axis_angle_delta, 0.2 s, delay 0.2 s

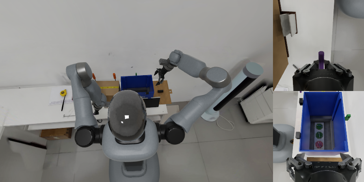R 495 -208 302, -1 41 -91, 100 2 0, 101. L 319 336 48, -1 34 -94, -100 -3 0, 16. Camera -182 -24 1323, 49 -2 -87, -4 -100 0

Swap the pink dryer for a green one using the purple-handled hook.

right position: 0.0 0.0 0.0; rotation: 0.57 -0.44 0.69 0.1; gripper: 10.2
left position: 0.8 -4.8 9.2; rotation: -0.83 -0.33 0.46 6.5; gripper: 0.0
